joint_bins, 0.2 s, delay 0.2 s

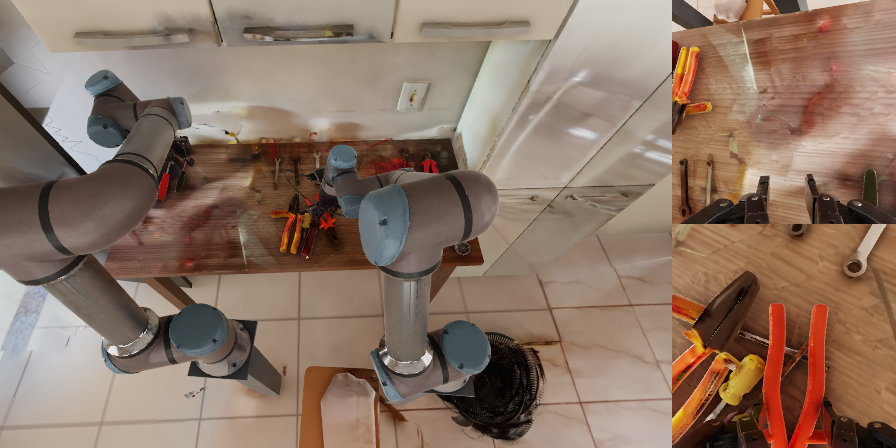R joints 111 -67 114 -141 -79 166, 446 56 27, -3 19 -98, 58 -80 -17, 53. L joints 105 -79 99 -107 -108 10, 505 491 203, 3 -31 -95, -10 95 -31, 34. Camera -188 -22 1047, 51 3 -86, 6 -100 0

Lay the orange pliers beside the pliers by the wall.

125 120 118 146 127 108 36 128 128 128 128 128 128 99
